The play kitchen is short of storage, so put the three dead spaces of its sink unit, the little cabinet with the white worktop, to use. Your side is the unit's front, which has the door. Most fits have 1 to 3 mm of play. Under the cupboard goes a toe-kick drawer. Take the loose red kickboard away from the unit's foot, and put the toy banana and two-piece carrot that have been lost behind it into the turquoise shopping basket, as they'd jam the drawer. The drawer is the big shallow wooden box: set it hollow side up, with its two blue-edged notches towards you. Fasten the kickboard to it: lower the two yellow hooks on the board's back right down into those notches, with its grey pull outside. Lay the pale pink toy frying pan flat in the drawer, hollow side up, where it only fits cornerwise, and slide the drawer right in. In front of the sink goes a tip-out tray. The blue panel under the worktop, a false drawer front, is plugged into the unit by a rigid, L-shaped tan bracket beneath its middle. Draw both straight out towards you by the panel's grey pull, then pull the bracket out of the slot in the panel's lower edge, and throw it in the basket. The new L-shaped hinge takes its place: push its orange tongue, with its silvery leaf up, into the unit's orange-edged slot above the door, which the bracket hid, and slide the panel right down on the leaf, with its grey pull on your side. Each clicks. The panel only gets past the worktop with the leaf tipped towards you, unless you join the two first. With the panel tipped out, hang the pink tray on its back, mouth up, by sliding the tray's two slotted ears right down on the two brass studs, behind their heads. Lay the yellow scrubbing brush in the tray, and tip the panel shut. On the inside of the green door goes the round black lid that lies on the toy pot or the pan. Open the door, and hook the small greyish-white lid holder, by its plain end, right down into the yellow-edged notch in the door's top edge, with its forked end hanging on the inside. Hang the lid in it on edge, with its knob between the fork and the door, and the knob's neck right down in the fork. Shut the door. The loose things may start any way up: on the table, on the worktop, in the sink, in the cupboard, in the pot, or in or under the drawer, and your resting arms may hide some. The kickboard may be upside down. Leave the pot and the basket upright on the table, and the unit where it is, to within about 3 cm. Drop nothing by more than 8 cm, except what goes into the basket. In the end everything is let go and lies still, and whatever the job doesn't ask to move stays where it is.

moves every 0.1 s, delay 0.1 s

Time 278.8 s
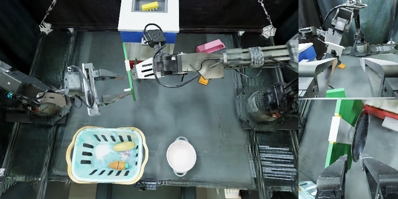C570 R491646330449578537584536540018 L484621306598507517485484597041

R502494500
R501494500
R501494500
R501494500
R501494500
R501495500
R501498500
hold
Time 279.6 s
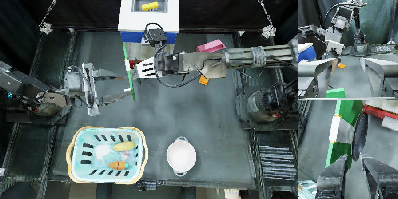C570 R492645330449577537584537539018 L484621306598507517485484597041

hold
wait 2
R513498496506500504507 L498507504497493501496
R526495492512500508507 L496514508494486503500
R533493487517499510511 L495520511493481504491
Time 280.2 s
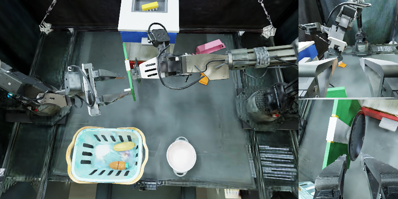C570 R495645330447574541584538539022 L483622307597509521480486597039

R536495486519499510508 L495519513492480504493
R524498492515499506500 L496511509495486502500
R525497493515499506507 L496512509494486502494
R531498493517501508507 L496516510493483502494
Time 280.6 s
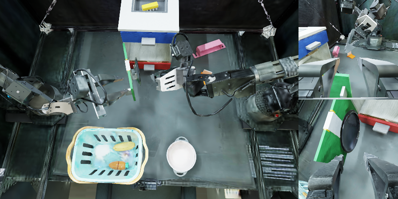C570 R505642325439559553579540546033 L481629311590515540461491592031

R524499494514500506500 L497511508494487501500
R525498492515499506508 L497512508494486502494
R531498493517501508507 L496515510493483503494
R524500495514501505500 L497511507495487502500
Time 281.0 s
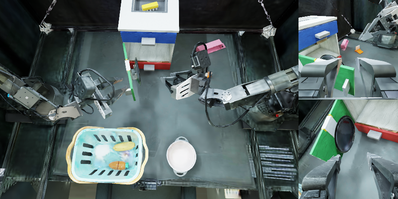C570 R515641322435543562576540552042 L480635315581522555445496583023

R525499492515500506508 L496512507495487502493
R531499493517502508508 L496515509493484502494
R523499493514501506505 L497511507494487501500
R525498492515501507508 L496512509494486502494
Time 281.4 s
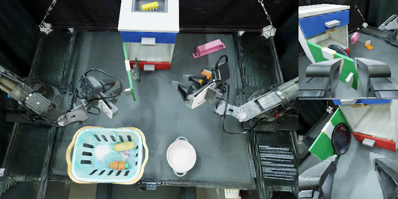C570 R525639319432526568572538557051 L478640317570528566432498573016

R531497493517502509507 L495515512493482503494
R523498493514501506500 L496511511495486502500
R522499492514500505506 L496512511494485501500
R526500493515501506506 L495515512493483502500
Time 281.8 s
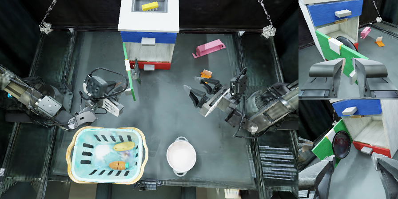C570 R534637316431509572569537562059 L477645320556535575420500560010

R519501493512501504500 L497515514493482502500
R508502496508501501500 L499514514494483502500
R502504500505501499500 L507507511496489501490
R501504501504501499500 L512502509498493500490
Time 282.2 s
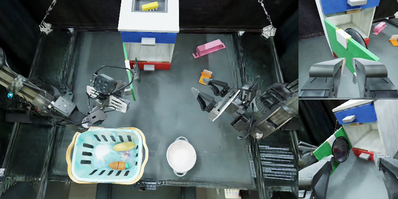C570 R539636314431499572568535565063 L476651324540542581410500544006

R500504501503501499500 L518497508498496499500
R500505500503500499500 L521496509499496499500
R499504500503500499500 L522496509499496499500
R499504500503500499500 L522496508500495499500
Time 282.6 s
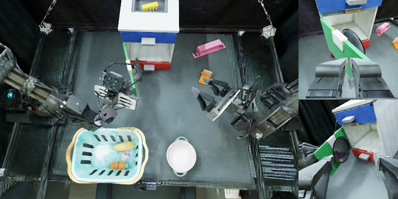C570 R539636314431498572568535565063 L482651326536543583408501539000

R500505500503501498500 L523495509500495499500
R500505500503501498500 L524495512499494499500
R500505501503501498500 L522494513499494499500
R500505500503501499500 L520494514500495498500
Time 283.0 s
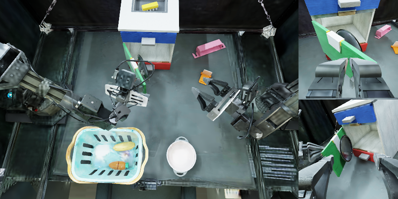C570 R539636314431498572568535565063 L489651328531544585406501534000

R500505500503500499500 L520494515500495498500
R500504500503501498500 L521493517500495498500
R500504500503500498500 L519493518500494499500
R499504500503501499500 L517492518500495499500
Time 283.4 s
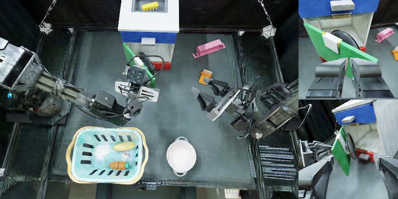C570 R540636314431498572568535565063 L496651332526544586404502528000

R499503500503501499500 L517492520500495499500
R499504500503500498500 L518491522500494498500
R499504500503500498500 L516491522500494498500
R499503500503500499500 L513491522500495498500
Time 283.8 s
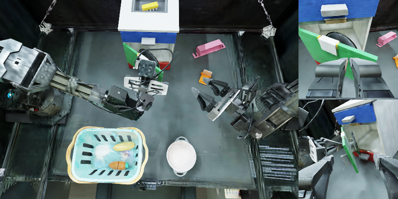C570 R539636314431498572568534565063 L503651338520543588402502522000

R500503500503501499500 L513491525500494498500
R500503500503501499500 L514491528500494498500
R500504500503501499500 L513491531500493498500
R500504501503501499500 L511490531500494498500
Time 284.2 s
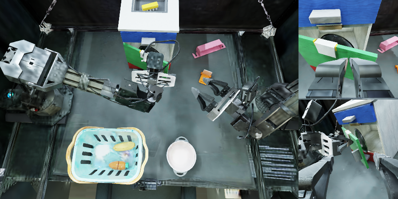C570 R539636314431498572567534565063 L507651345515543589401502516000

R500504500503501498500 L507490526500495498500
R500504500503501498500 L505490522500496498500
R500504500 L504490519500497498500
R499503500 L502490519500497498500
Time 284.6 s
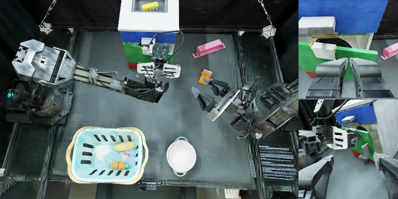C570 R540636314431498573568534565063 L510651352510543590401502510000

R499503500503500499500 L502490519500497498500
R499503500 L502489519500497498500
R500504500 L502490518500497498500
R500504500503501498500 L502490519500497498500
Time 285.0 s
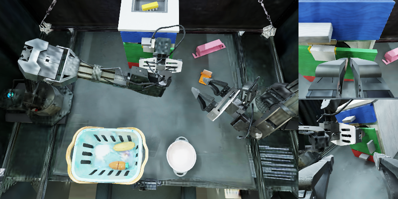C570 R539636314431498572567534565063 L511651357507543590400502507000

R500504500 L502492514
R500504500 L501494509
R499503500 L501495505
R499503500 L501495504500500499500
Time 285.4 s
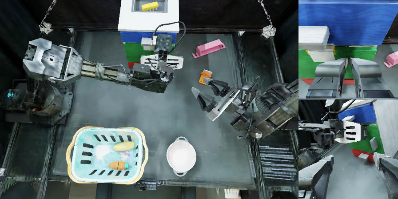C570 R540636314431498572568534565063 L512651360505544590400501505000

R499503500 L500494491
R499503500 L499492478
R499503500 L497486469499500498514
R499503500 L496481463497501497509
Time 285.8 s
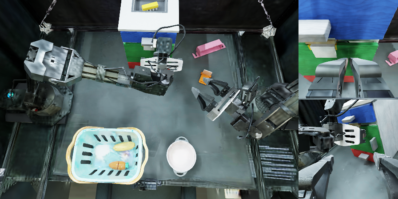C570 R540636314431498572568534565063 L511653357504544590400500504002

R499503500 L488471476493500497525
R500502500 L483459490491500496518
L485462501493500496510
L485467504494499497521
